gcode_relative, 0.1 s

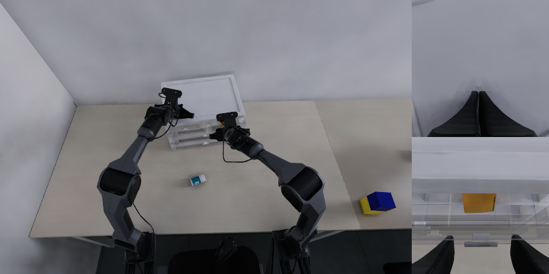R 418 -65 181, 63 7 -77, 12 -99 2, 51. L 498 132 244, 67 -23 -70, -32 -95 0, 0. Camera -113 30 1018, 52 -1 -85, -2 -100 -1

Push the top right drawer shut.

T1 G91 G1 X4.3 Y0.6 Z0.1 A0.0 B0.0 C0.0 S52.3
T2 G91 G1 X-0.3 Y0.5 Z0.0
